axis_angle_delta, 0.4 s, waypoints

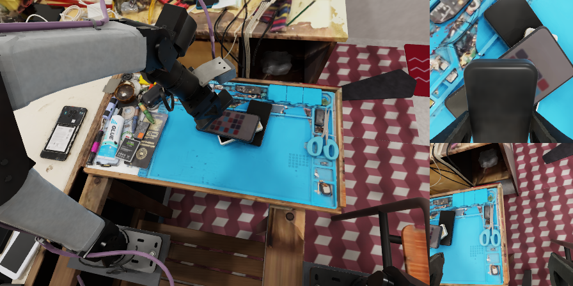R 269 -284 297, 60 16 -78, -8 -96 -26, 85. L 335 93 88, 11 -46 -88, -76 -61 22, 45. Camera 51 -2 560, 37 14 -92, 17 -98 -8

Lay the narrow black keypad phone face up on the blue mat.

right position: 0.3 4.7 -1.3; rotation: 0.91 -0.41 -0.05 23.7; gripper: 8.3
left position: 0.5 -2.0 4.7; rotation: -0.76 -0.04 0.65 23.7; gripper: 3.3
